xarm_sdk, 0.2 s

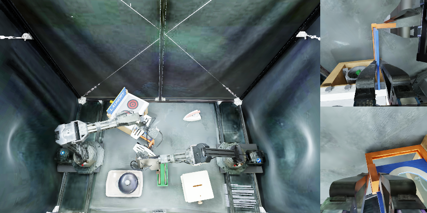R 62 64 92, 58 -17 -80, 52 83 20, 14. L 128 107 167, -3 -8 -100, -85 53 -2, 4. Camera -219 12 1231, 44 -1 -90, 1 -100 1
right.set_servo_cartesian([61.9, 63.8, 91.7, 166.0, 34.5, 139.8])
right.set_gripper_position(178)
left.set_servo_cartesian([127.7, 106.9, 167.4, -178.8, -4.9, -122.3])
left.set_gripper_position(46)

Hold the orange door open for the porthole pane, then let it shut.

right.set_servo_cartesian([61.6, 64.1, 91.7, 165.9, 34.5, 139.8])
right.set_gripper_position(84)
left.set_servo_cartesian([128.7, 107.5, 152.7, -179.7, -4.7, -122.0])
left.set_gripper_position(0)
